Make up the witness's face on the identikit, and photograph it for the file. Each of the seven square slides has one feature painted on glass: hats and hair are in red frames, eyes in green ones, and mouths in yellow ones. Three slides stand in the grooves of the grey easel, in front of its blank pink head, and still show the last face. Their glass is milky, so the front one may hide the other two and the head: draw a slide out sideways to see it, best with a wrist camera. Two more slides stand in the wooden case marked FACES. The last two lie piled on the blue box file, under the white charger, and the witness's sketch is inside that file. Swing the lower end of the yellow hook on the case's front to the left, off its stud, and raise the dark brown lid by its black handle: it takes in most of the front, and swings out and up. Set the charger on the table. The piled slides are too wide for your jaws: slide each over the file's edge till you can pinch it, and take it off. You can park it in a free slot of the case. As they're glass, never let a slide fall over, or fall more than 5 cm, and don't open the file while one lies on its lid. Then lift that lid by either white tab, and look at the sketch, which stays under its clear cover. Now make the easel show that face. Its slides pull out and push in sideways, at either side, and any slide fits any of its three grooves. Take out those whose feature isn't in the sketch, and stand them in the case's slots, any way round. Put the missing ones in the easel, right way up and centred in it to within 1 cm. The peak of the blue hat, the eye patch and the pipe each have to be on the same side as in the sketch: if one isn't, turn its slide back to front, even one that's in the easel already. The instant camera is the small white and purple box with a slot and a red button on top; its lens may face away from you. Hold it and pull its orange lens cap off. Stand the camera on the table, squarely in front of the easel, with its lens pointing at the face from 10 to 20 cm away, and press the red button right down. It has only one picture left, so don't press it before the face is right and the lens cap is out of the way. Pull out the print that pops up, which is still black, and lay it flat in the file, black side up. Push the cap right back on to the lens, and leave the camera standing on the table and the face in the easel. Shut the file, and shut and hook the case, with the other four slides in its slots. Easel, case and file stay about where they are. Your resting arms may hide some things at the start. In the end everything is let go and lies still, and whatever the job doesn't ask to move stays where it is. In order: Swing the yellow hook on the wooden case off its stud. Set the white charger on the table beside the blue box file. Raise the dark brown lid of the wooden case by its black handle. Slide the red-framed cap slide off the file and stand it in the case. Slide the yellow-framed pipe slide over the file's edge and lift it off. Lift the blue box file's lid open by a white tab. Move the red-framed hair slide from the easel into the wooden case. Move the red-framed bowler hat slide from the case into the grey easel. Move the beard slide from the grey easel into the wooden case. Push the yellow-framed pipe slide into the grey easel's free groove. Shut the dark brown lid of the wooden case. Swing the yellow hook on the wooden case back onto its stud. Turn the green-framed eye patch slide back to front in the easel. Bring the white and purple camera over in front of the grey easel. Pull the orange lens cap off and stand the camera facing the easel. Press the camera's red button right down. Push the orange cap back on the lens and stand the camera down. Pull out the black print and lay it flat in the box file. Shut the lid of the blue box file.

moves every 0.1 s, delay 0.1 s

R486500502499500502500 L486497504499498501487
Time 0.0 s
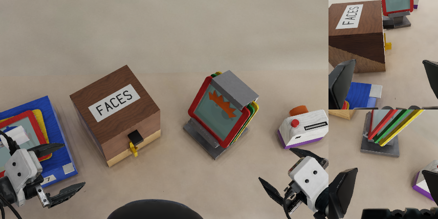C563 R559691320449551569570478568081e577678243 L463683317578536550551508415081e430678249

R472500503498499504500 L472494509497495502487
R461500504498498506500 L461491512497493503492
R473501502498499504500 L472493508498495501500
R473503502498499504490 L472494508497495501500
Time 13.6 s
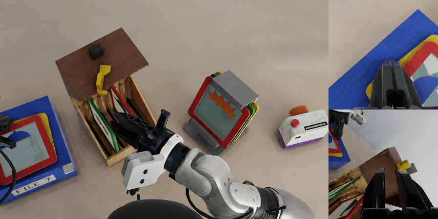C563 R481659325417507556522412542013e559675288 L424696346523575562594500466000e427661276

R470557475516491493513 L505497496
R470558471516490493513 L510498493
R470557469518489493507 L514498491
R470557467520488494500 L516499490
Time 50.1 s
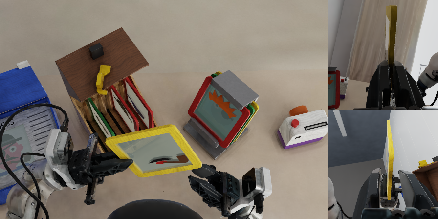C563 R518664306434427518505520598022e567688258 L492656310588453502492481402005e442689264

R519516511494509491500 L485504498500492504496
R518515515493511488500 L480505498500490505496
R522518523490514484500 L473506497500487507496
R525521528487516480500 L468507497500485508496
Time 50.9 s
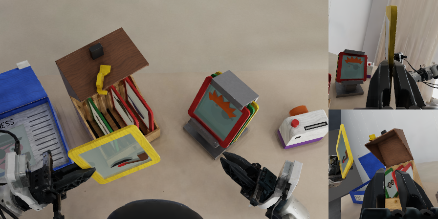C563 R535679321422470555545536582013e578676255 L473662308590469532527479406005e436684247

R537523538479515480500 L460506494499480513496
R535522538478515481500 L459507494498479514496
R525514525485510488500 L472504496499486510496
R514508511492506495500 L486500499501493505496
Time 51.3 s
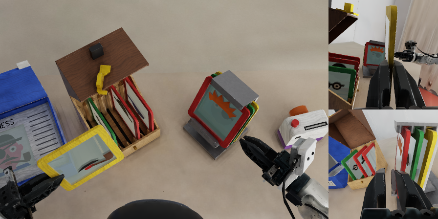C563 R545686333428503570564541565013e582669257 L460664306584482552549482415005e435680239

R507503503497503500500 L495500500501498502496
R506499503 L496501500
R505499502 L496502500
R505499502 L497502501
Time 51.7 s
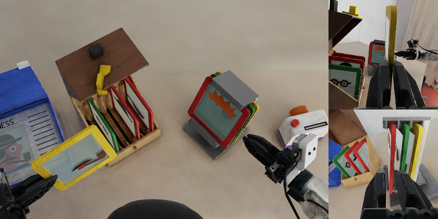C563 R546688333429505571565543562013e582668258 L460664306584482552549484415005e435679238

R504498502 L498502501
R504498502 L498502500
R502498501
R501499501
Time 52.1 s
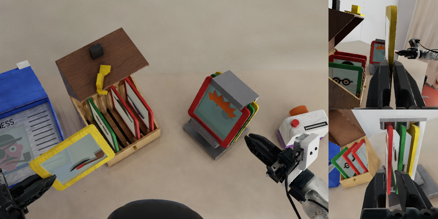C563 R547687334430505571566543562013e582668258 L459664306583483553551484415005e435679237

hold
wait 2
Re496513494
Re490526489
Re485534487
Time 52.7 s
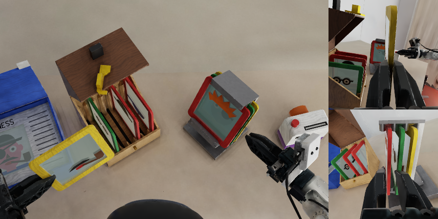C563 R546688334430504572565545561013e581670257 L459664306583483553550484415005e435679237

R503497501
R503500499
R502504497
R500505497
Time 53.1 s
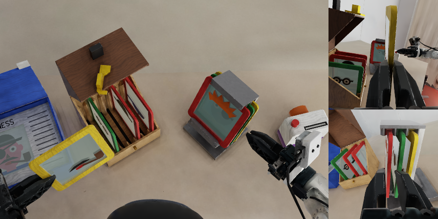C563 R547686334430504571566542562013e579675255 L459664306583483553550484415005e435679237

R500504499
R501503499
hold
hold
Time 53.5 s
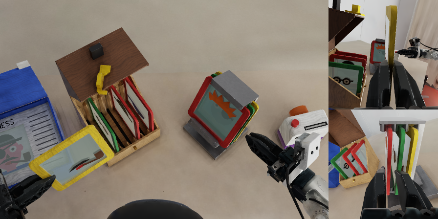C563 R547687334430505571566543562013e578677254 L459664306583483553551484415005e435679237

hold
hold
R496500504
R492500509
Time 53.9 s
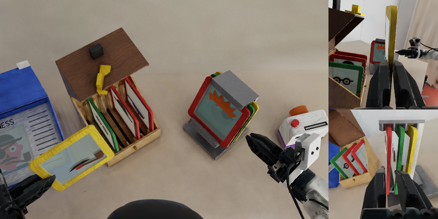C563 R547687334430504571566543562013e578677255 L459664306583483553551484415005e435679237

R489500512
R489504511
R489504511
R489503511
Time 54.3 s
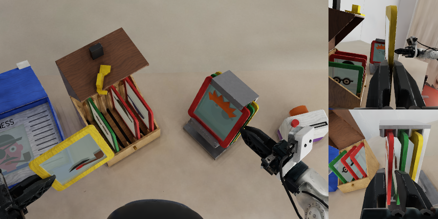C563 R543686338430504572566543562013e577678258 L459664306583483553551484415005e435679237

R492503507
R496503503
R498503501
R499502501
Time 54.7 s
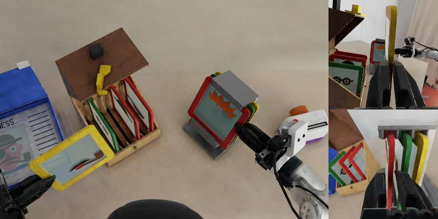C563 R542687340430504572566543562012e576679260 L459664306583483553551484415005e435679237

R499501501499500500488
R499501501499500500488
hold
hold
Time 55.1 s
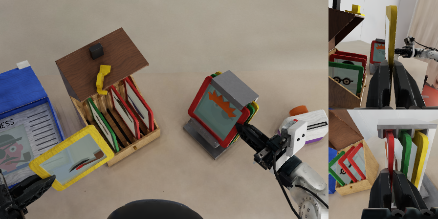C563 R542687340430504572566543562005e576679260 L459664306583483553551484415005e435679237

hold
R504501495
R508501491
R511501488
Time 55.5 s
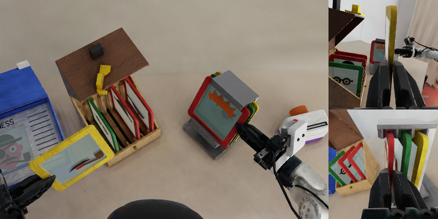C563 R543687339431504572566543561005e576679259 L459664306583483553551484415005e435679237

R508501492
R506500493
R506500493
R507500492
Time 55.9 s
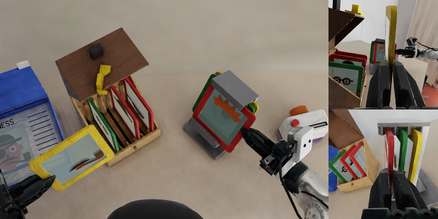C563 R545687337431504572566543561005e577678257 L459664306583483553551484415005e435679237

R507500492
R507501492
R506500493
R504500496
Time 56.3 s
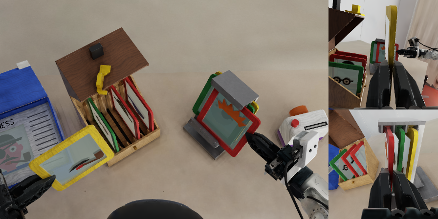C563 R547687334431504572566543561005e578677255 L459664306583483553551484415005e435679237

R503500497
R502500498
R502500498
R502501498
R502501498
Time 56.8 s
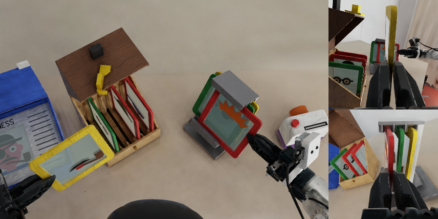C563 R547687334430504572566543561005e578677254 L459664306583483553551484415005e435679237

hold
hold
hold
hold
